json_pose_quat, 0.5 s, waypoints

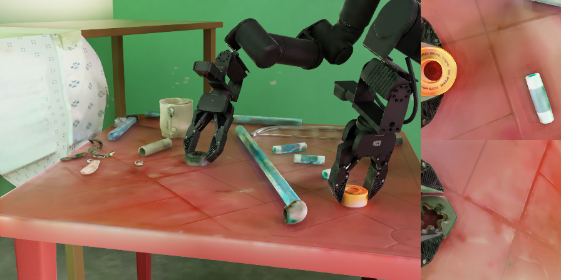R 476 -198 19, 41 43 -80, 72 -69 0, 52. L 233 112 15, 1 -31 -95, -100 -3 0, 57. Camera 701 937 373, -21 -94 -26, -98 22 0
{"right": {"position": [0.476, -0.198, 0.019], "rotation": [0.121, -0.874, -0.372, -0.288], "gripper": 0.052}, "left": {"position": [0.233, 0.112, 0.015], "rotation": [0.108, 0.709, -0.688, 0.111], "gripper": 0.057}}

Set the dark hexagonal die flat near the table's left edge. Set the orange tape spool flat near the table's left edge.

{"right": {"position": [0.478, -0.192, 0.035], "rotation": [0.122, -0.874, -0.371, -0.288], "gripper": 0.037}, "left": {"position": [0.232, 0.112, 0.022], "rotation": [0.109, 0.708, -0.688, 0.111], "gripper": 0.042}}
